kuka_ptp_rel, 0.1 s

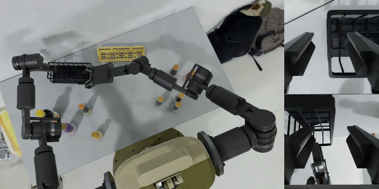R joints -41 108 52 -33 60 39 126, 556 187 111, 32 76 -57, -92 40 2, 42. L joints -159 -94 130 -20 -38 73 8, 672 330 105, 18 -10 -98, -41 -91 2, 42. Camera 121 34 1503, 17 -7 -98, -39 -92 0

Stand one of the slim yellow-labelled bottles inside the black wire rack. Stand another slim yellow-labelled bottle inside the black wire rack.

R: PTP_REL {A1 -0.02, A2 -0.72, A3 -0.81, A4 -2.12, A5 -0.65, A6 0.79, A7 2.17}
R: GRIP(43.4)
L: PTP_REL {A1 0.30, A2 0.67, A3 -0.02, A4 -2.38, A5 0.07, A6 1.47, A7 -0.77}
L: GRIP(43.3)
